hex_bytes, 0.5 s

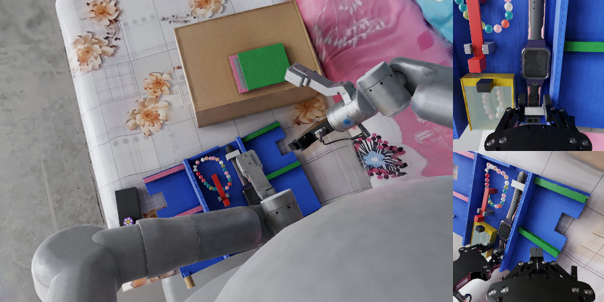R 151 910 263, -51 85 -15, 61 47 64, 0. L 82 985 120, -8 99 15, 91 1 41, 25. Camera 1026, 0 96 26, 100 0 0

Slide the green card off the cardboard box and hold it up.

AC684E60E5416D7322FFF89D62265774B835B117CB
